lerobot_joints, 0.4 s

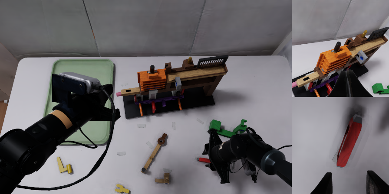R joints 18 86 -32 16 37 90, 195 -199 65, 0 20 -98, -99 -13 -3, 33. L joints -32 65 -61 -6 25 -15, 306 97 382, 73 -54 -43, -42 -84 35, 0. Camera 67 12 864, 41 -1 -91, -1 -100 0
{"right_j1.pos": 18.4, "right_j2.pos": 86.0, "right_j3.pos": -32.4, "right_j4.pos": 15.8, "right_j5.pos": 37.1, "right_j6.pos": 90.1, "right_grip.pos": 33, "left_j1.pos": -32.4, "left_j2.pos": 65.1, "left_j3.pos": -60.6, "left_j4.pos": -5.9, "left_j5.pos": 24.8, "left_j6.pos": -15.3, "left_grip.pos": 0}

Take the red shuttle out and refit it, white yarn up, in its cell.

{"right_j1.pos": 17.5, "right_j2.pos": 85.9, "right_j3.pos": -31.1, "right_j4.pos": 21.6, "right_j5.pos": 33.3, "right_j6.pos": 100.6, "right_grip.pos": 34, "left_j1.pos": -32.4, "left_j2.pos": 64.6, "left_j3.pos": -61.2, "left_j4.pos": -6.4, "left_j5.pos": 25.3, "left_j6.pos": -15.0, "left_grip.pos": 0}
